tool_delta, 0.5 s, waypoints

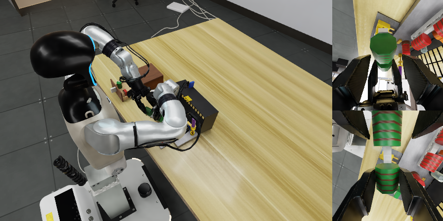R -31 681 549, -27 96 5, 56 12 82, 30. L -70 667 582, 39 85 -36, 56 9 82, 44. Camera 790, 0 76 65, 100 0 0

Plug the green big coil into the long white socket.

R500501499499500499470 L505499459502502499501
